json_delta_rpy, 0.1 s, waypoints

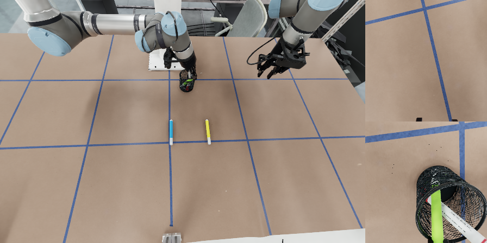R 279 131 116, -8 36 -93, -98 13 14, 15. L 365 427 217, 0 0 -100, -24 -97 0, 41. Camera 802 9 703, -41 7 -91, 6 100 5

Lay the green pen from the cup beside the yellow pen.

{"right": {"position": {"x": 0.3, "y": 5.2, "z": 10.0}, "rotation": {"roll": 0.1, "pitch": 0.0, "yaw": 0.1}, "grip": 0.01}, "left": {"position": {"x": 0.1, "y": 1.0, "z": 0.9}, "rotation": {"roll": 0.2, "pitch": 0.0, "yaw": 0.2}, "grip": 0.46}}
